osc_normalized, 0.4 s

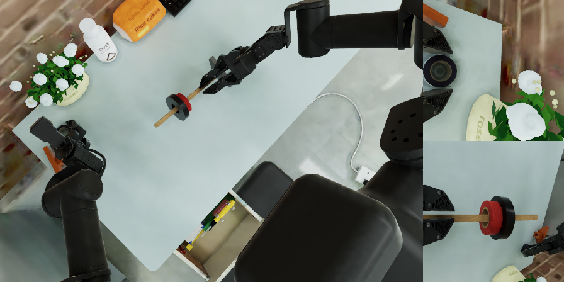R 432 -193 81, 30 72 -62, 94 -11 33, 12. L 657 188 20, 70 4 -71, 5 -100 0, 52. Camera 199 22 998, 11 -12 -99, -73 -69 0

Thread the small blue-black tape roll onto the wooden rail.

[0.000, 0.000, 0.000, 0.000, 0.000, 0.000, 1.00, -0.002, -0.006, 0.000, -0.005, 0.003, -0.007, 0.99]
